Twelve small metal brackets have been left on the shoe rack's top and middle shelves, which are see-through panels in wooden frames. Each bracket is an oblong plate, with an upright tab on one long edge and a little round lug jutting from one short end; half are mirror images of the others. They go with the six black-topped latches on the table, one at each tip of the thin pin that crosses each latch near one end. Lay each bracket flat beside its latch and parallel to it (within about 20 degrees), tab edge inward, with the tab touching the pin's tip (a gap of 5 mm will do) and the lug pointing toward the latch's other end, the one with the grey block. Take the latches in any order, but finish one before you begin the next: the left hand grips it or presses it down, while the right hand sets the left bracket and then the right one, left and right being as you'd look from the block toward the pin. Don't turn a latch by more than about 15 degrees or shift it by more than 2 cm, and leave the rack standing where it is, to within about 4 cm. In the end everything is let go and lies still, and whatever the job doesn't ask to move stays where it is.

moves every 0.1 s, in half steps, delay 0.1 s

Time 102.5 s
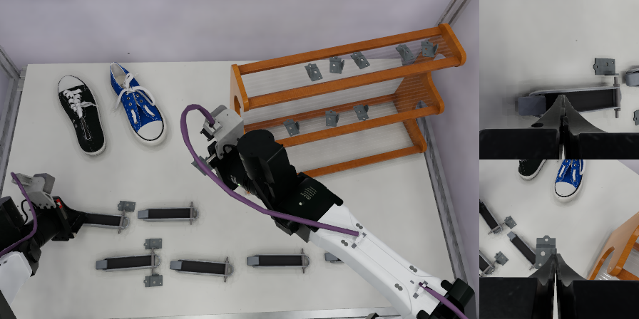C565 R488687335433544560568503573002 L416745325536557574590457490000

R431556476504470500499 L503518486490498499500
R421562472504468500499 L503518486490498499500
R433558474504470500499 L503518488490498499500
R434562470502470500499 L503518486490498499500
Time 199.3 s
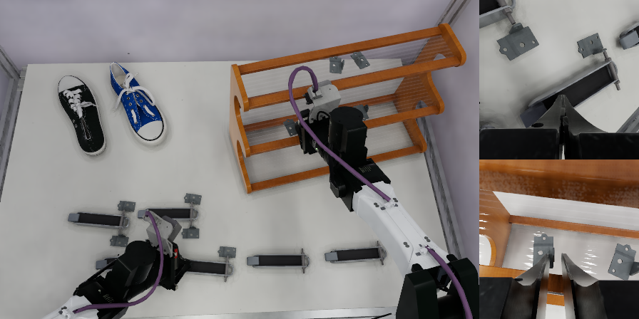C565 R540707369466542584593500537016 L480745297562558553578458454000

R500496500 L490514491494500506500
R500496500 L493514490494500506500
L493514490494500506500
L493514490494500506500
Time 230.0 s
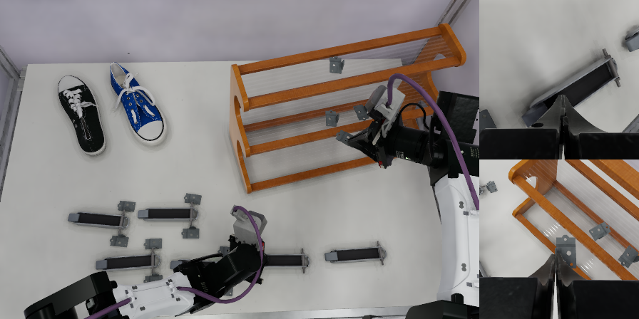C565 R559685346426547549553495585002 L524745300560558555580458457000

R475562437502474502499 L492516496498500506500
R472574426500472502499 L490516495498500506500
R475558437500476502499 L490516495498500506500
R475556439502476504499 L490516495498500508500
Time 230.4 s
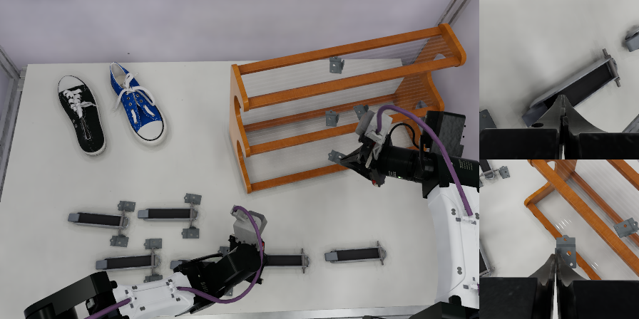C565 R557695339422547541544495590002 L524745300560558555580458457000

R472560434502474504499 L490516495498500508500
R466574424500472506499 L490516495498500508500
R472560434500476504499 L492516496498500506500
R471558436500476506499 L492514496498500506500
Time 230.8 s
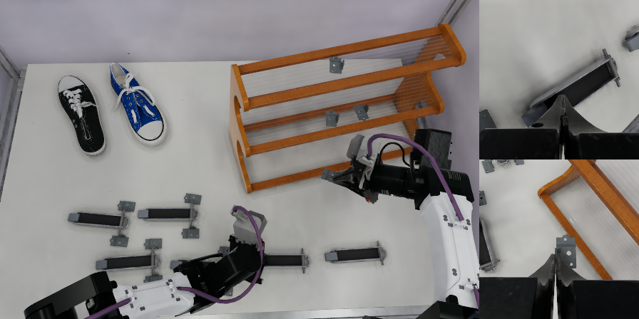C565 R555705332419548534536494593002 L524745300560558555580458457000

R471558436502476506499 L492514496498500506500
R468572426500474506499 L490516495498500506500
R470558434498478506499 L490516495498500506500
R468556434498478506499 L490516495498500506500
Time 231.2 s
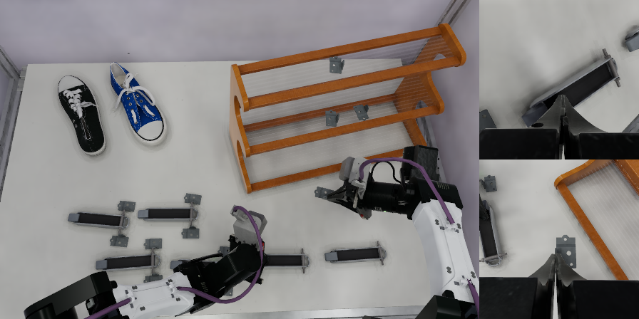C565 R553715326417548527528494596002 L524745300560558555580458457000

R466556432498478508499 L490516493498500508500
R464564426494476508499 L490516495498500508500
R470550434494480508499 L490516495498500508500
R471542442494482508499 L492516496498500506500
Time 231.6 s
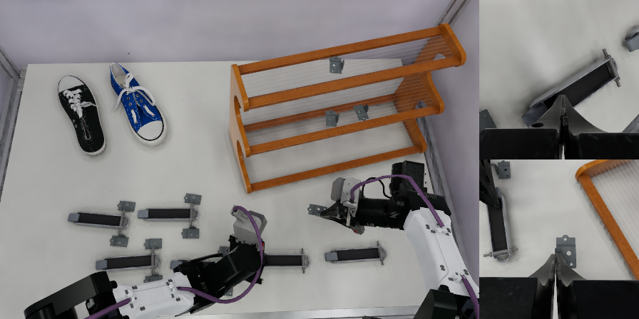C565 R551724319415549521521494598002 L524745300560558555580458457000

R475540447491486510499 L492514496498500506500
R473542442489486509499 L492516496498500506500
R475538445487488509499 L490516495498500506500
R475530451489488509499 L490516495498500506500
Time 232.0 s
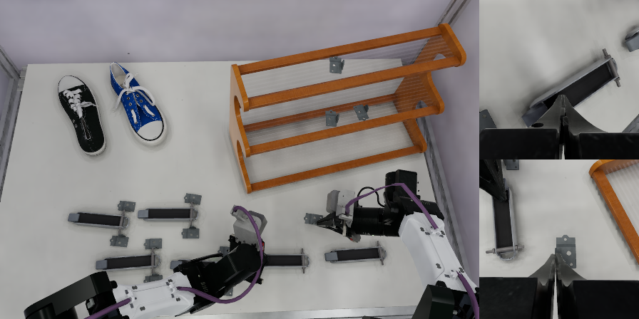C565 R550729316414549518516493598002 L524745300560558555580458457000

R478522457489490509499 L490516495498500508500
R478520459487492509499 L490516493498500508500
R478520459487492509499 L490516495498500508500
R478522457485492511499 L492516496498500506500
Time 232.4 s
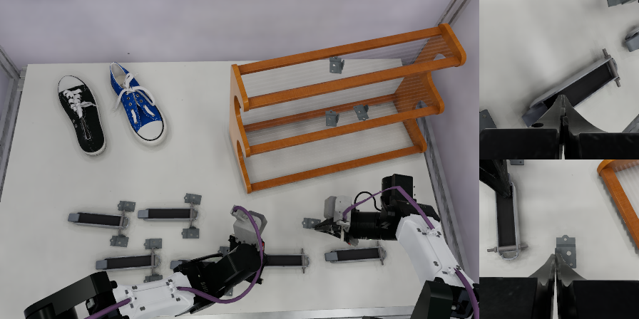C565 R550732314414549516514492599002 L524745300560558555580458457000

R478524457485492511499 L492516496498500506500
R480524457485492511499 L492516496498500506500
R480516459487494509499 L490516495498500506500
R480510463487494509499 L490516495498500508500
